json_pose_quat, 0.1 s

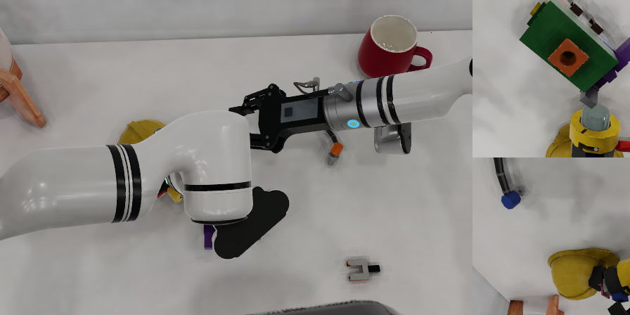R 445 -25 147, 24 82 -52, -97 20 -14, 30. L 415 74 98, 45 19 -87, -54 83 -10, 33. Camera 98 21 775, 43 -5 -90, -12 -99 0
{"right": {"position": [0.445, -0.025, 0.147], "rotation": [0.416, -0.576, 0.653, 0.262], "gripper": 0.030}, "left": {"position": [0.415, 0.074, 0.098], "rotation": [0.253, -0.287, 0.924, 0.022], "gripper": 0.033}}

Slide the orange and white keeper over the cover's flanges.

{"right": {"gripper": 0.029}, "left": {"position": [0.406, 0.070, 0.119], "rotation": [0.254, -0.286, 0.924, 0.021], "gripper": 0.034}}
